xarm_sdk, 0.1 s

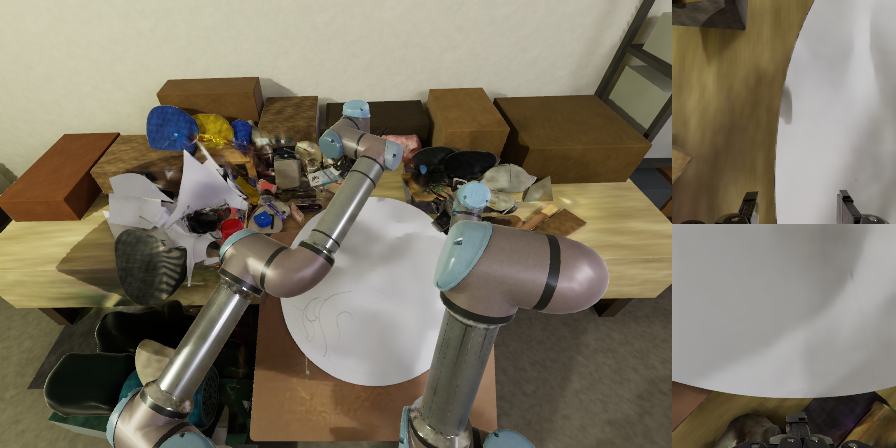R 724 -343 462, 57 0 -82, 60 68 42, 0. L 792 -62 526, -1 -5 -100, -100 -6 1, 57. Camera -117 -4 1304, 70 2 -72, 0 -100 -3
right.set_servo_cartesian([723.8, -342.6, 461.7, 153.0, 23.1, 127.3])
right.set_gripper_position(0)
left.set_servo_cartesian([791.7, -62.1, 525.8, 179.2, -2.6, -86.6])
left.set_gripper_position(551)

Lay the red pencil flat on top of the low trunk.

right.set_servo_cartesian([691.4, -355.3, 516.6, 152.9, 23.2, 127.3])
right.set_gripper_position(402)
left.set_servo_cartesian([766.9, -20.6, 577.7, 179.5, -2.7, -86.6])
left.set_gripper_position(201)
